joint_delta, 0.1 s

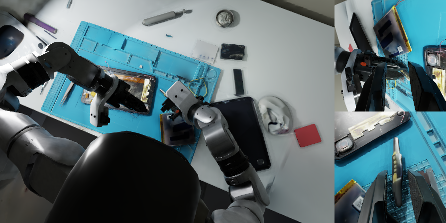R joints -29 -22 41 -17 11 57 28, 232 34 18, 23 65 -72, 94 -35 -1, 21. L joints -36 79 -42 -9 47 -64 -5, 164 96 86, -7 -74 -67, 5 67 -74, 23. Camera 94 -8 709, 15 6 -99, 38 -92 0

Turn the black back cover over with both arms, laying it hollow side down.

R494501492475505530501499 L500500500500500500500501
